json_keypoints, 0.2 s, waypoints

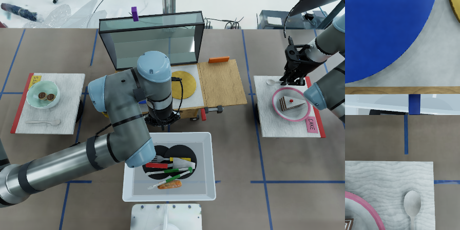R 573 -499 128, 0 6 -100, 100 -3 0, 19. L 382 5 146, -18 -1 -98, 8 -100 -1, 0. Camera 177 -26 811, 35 -1 -94, -2 -100 0
{"right": {"points": [572.7, -506.6, 247.5, 553.8, -498.7, 127.7, 592.4, -500.0, 127.8]}, "left": {"points": [403.0, 5.6, 263.8, 382.7, -5.6, 145.6, 381.1, 14.8, 145.7]}}

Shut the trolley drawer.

{"right": {"points": [572.8, -507.9, 270.2, 554.0, -499.7, 150.4, 592.5, -501.0, 150.4]}, "left": {"points": [395.8, 5.2, 284.7, 375.9, -6.0, 166.5, 374.2, 13.9, 166.5]}}
